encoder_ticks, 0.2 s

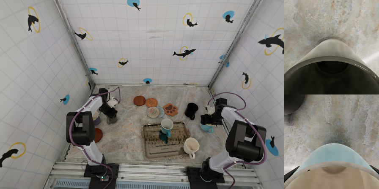R joints -18 94 60 -44 -4 -18, 315 -396 68, 22 -1 -97, 1 -100 1, 81. L joints 2 101 73 -52 6 36, 358 311 82, 18 -9 -98, -53 -85 -2, 80. Camera -124 46 864, 66 3 -75, 4 -100 -1
1846,3117,2736,1544,2005,1839,81,2075,3203,2879,1459,2112,2453,80

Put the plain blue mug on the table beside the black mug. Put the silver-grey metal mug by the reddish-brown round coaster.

1848,3120,2738,1551,1992,1838,40,2081,3204,2860,1486,2143,2465,39
